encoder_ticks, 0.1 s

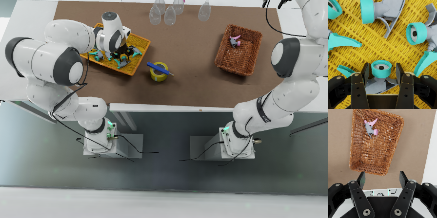R joints -4 0 -4 -88 -2 81 -1, 515 -477 355, -14 0 -99, -9 -100 1, 71. L joints -3 -8 -22 -149 -6 143 -32, 414 290 30, 0 -1 -100, 31 -95 1, 48. Camera -278 19 1054, 33 1 -94, 3 -100 0
2006,2050,2006,1042,2031,2972,2033,71,2018,1956,1800,352,1983,3676,1687,48

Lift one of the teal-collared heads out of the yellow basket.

2027,2040,2030,1007,2072,2970,2166,41,2022,1962,1800,360,1997,3674,1685,8
